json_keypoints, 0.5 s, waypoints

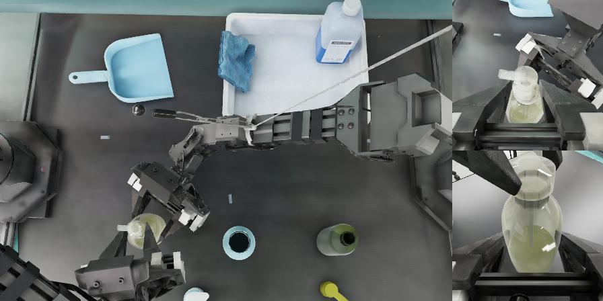R -111 157 46, -76 51 -41, 57 82 -2, 50. L -118 159 129, 87 13 -48, 16 -99 2, 30. Camera -160 5 803, 26 1 -97, 2 -100 -1
{"right": {"points": [-20.1, 96.3, 95.0, -130.5, 128.7, 46.3, -91.0, 186.3, 45.1]}, "left": {"points": [-222.1, 143.7, 186.9, -114.4, 134.6, 129.2, -122.3, 184.1, 128.3]}}

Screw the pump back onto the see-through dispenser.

{"right": {"points": [-20.1, 96.3, 95.0, -126.5, 134.5, 46.2, -95.0, 180.4, 45.2]}, "left": {"points": [-222.5, 143.6, 172.9, -115.0, 143.7, 116.9, -120.3, 177.3, 117.0]}}
